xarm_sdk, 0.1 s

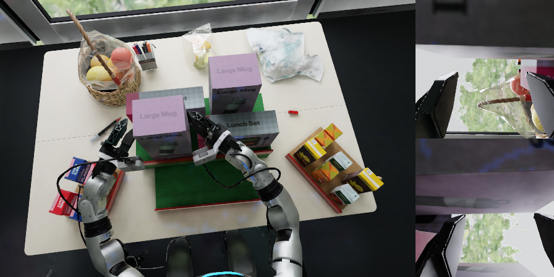R 445 29 279, 69 72 -1, 1 0 100, 63. L 439 202 281, 88 -48 1, 0 -2 -100, 62. Camera 177 5 926, 31 -1 -95, -9 -100 -1
right.set_servo_cartesian([445.4, 28.7, 278.9, 90.4, -0.5, 136.4])
right.set_gripper_position(650)
left.set_servo_cartesian([438.6, 201.9, 280.6, -89.6, -1.0, -118.8])
left.set_gripper_position(648)

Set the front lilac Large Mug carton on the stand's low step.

right.set_servo_cartesian([440.5, 54.0, 278.1, 90.4, -0.4, 138.2])
right.set_gripper_position(643)
left.set_servo_cartesian([438.2, 174.1, 276.7, -90.2, -0.7, -120.7])
left.set_gripper_position(642)
